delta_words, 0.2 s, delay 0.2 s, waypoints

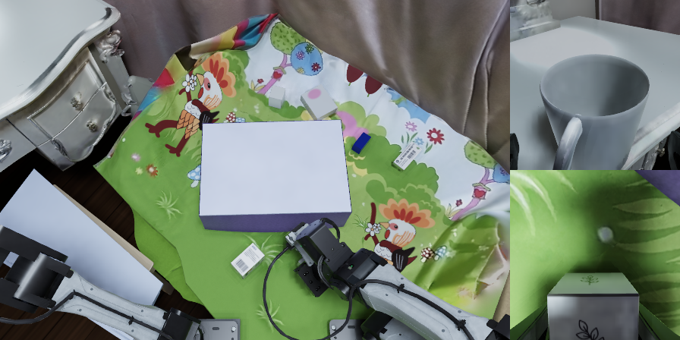R 115 906 181, -21 95 24, 76 1 65, 49. L -650 666 393, -7 18 98, 100 0 7, 98. Camera 928, -1 91 42, 100 1 0

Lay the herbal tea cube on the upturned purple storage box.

R left 1 away 1 tipaway 0 close 9 L down 10 away 27 tipaway 0 open 1
